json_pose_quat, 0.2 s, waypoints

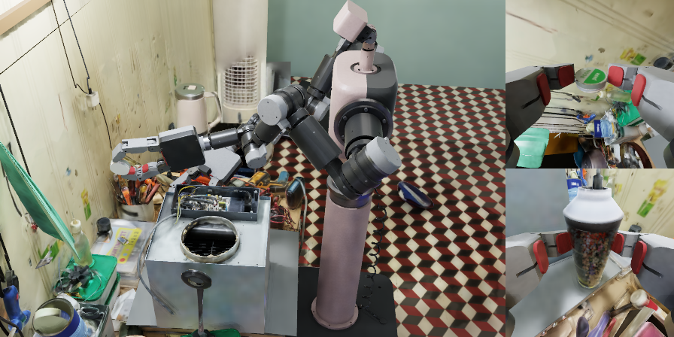R 567 160 198, 50 76 -42, 85 -53 4, 50. L 724 249 417, 95 26 -19, -11 -29 -95, 36. Camera 123 1552 1344, 12 -82 -56, -99 -14 0
{"right": {"position": [0.567, 0.160, 0.198], "rotation": [0.247, -0.733, -0.416, -0.478], "gripper": 0.050}, "left": {"position": [0.724, 0.249, 0.417], "rotation": [0.453, -0.669, 0.386, -0.445], "gripper": 0.036}}

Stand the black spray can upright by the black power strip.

{"right": {"position": [0.568, 0.153, 0.217], "rotation": [0.246, -0.733, -0.416, -0.479], "gripper": 0.002}, "left": {"position": [0.725, 0.249, 0.419], "rotation": [0.454, -0.669, 0.385, -0.445], "gripper": 0.002}}
